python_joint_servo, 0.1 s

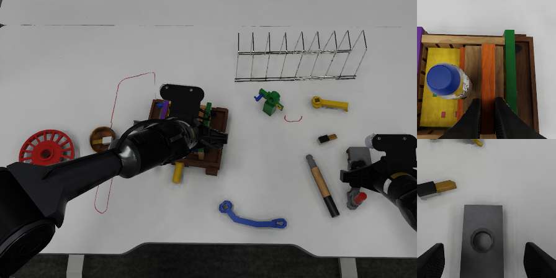R joints -15 87 -22 -41 -9 30, 300 -341 60, 60 0 -80, 1 -100 1, 69. L joints -47 108 -68 33 31 -64, 356 37 99, 49 -11 -86, -14 -99 5, 12. Camera -7 -10 853, 42 1 -91, 2 -100 -1
right.servo_j([-0.270, 1.515, -0.378, -0.716, -0.157, 0.522])
right.gripper.move(0.069)
left.servo_j([-0.815, 1.893, -1.194, 0.572, 0.545, -1.109])
left.gripper.move(0.012)

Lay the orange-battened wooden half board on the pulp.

right.gripper.move(0.070)
left.servo_j([-0.847, 1.922, -1.235, 0.628, 0.619, -1.153])
left.gripper.move(0.000)
